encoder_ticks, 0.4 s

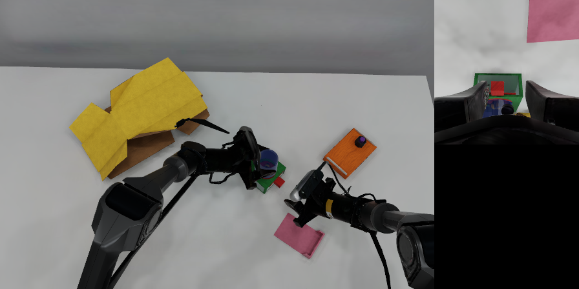R joints 1 117 -40 -68 -30 29, 347 -160 65, 41 51 -76, -77 64 1, 43. L joints -28 145 -93 86 -41 -54, 429 -87 92, 20 -85 -48, 97 24 -1, 55. Camera 37 43 1065, 41 0 -91, 2 -100 1
2061,3381,1598,1277,1703,2374,43,1725,3692,986,3027,1577,1430,55

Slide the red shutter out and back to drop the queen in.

2088,3403,1530,1241,1746,2458,42,1722,3696,984,3032,1580,1424,13
